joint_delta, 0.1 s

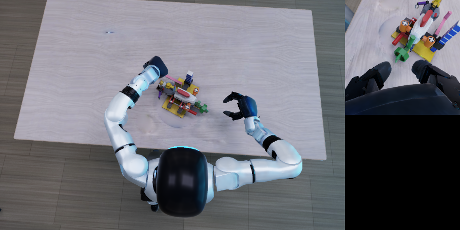R joints -54 -96 84 -15 38 -14 -37, 271 -189 158, 10 74 -67, 97 8 23, 31, tips -18 70 128, -17 109 126, -51 51 54. L joints -88 46 -75 31 32 -10 -33, 385 138 159, -4 57 -82, 58 -66 -48, 84, tips 11 33 126, 10 132 134, 43 43 56. Camera 31 27 996, 23 1 -97, 3 -100 0

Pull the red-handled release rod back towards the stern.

R526538518412452599332499t500500500i500500500m500500500 L498598538394432467459506t500501500i500500500m500500500
